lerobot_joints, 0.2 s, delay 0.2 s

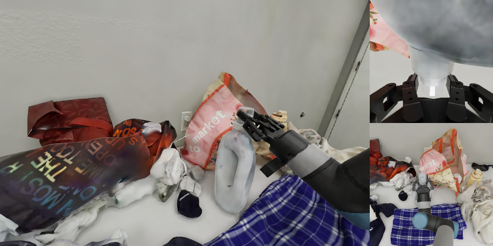R joints -198 -84 131 -72 -290 9, 602 33 304, 91 6 40, -7 100 0, 43. Camera 358 403 404, 80 -50 -32, -51 -86 5
{"j1.pos": -198.3, "j2.pos": -84.3, "j3.pos": 131.2, "j4.pos": -72.5, "j5.pos": -290.4, "j6.pos": 9.5, "grip.pos": 50}

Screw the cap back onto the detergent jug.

{"j1.pos": -198.3, "j2.pos": -83.4, "j3.pos": 131.6, "j4.pos": -73.7, "j5.pos": -290.4, "j6.pos": 9.5, "grip.pos": 3}
